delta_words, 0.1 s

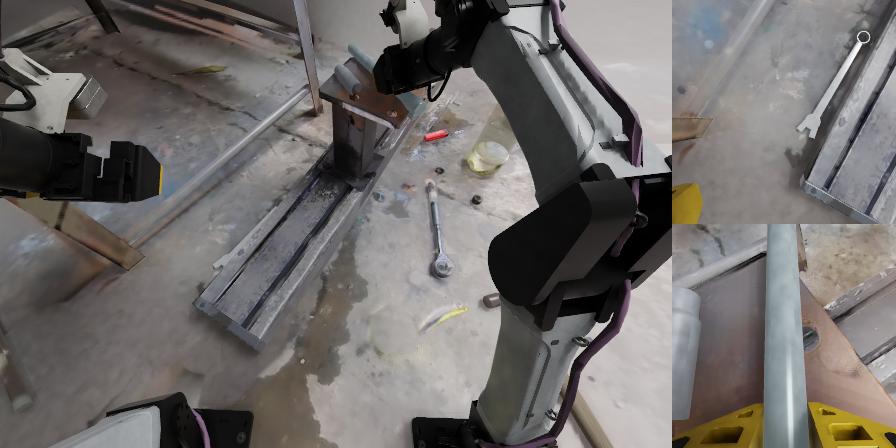R 89 284 493, -40 64 65, 87 6 48, 18. L -282 256 225, 0 88 48, 100 1 -2, 94. Camera 577, -1 84 53, 100 1 0

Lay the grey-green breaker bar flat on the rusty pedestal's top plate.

R left 5 down 11 away 10 tipaway 1 tipright 1 close 18 L right 0 open 1
